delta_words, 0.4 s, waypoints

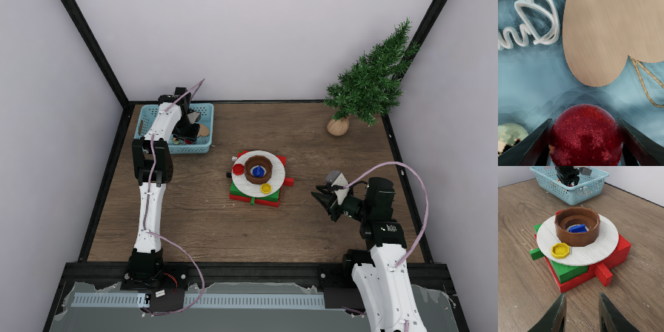R 185 762 375, -70 38 60, 65 0 76, 23. L -266 927 700, 1 99 13, 96 2 -27, 44. Camera 952, -2 85 52, 100 2 0

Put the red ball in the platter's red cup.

R right 0 open 1 L up 2 tipaway 0 close 6
